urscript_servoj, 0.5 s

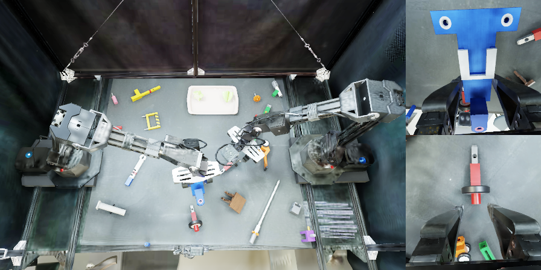R joints -9 -3 43 15 41 -57, 11 -163 53, -14 17 -98, 78 62 0, 34. L joints -11 29 -10 0 71 -113, -100 -1 83, 0 -1 -100, 18 -98 1, 44. Camera -319 -5 974, 41 -2 -91, -2 -100 2
servoj([-0.1570, -0.0485, 0.7541, 0.2638, 0.7073, -0.9945]) # right
rq_move(111) # right
servoj([-0.1902, 0.5009, -0.1765, 0.0022, 1.2410, -1.9651]) # left
rq_move(72) # left

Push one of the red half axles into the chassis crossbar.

servoj([-0.1492, -0.0111, 0.7603, 0.2767, 0.6679, -1.0109]) # right
rq_move(115) # right
rq_move(255) # left
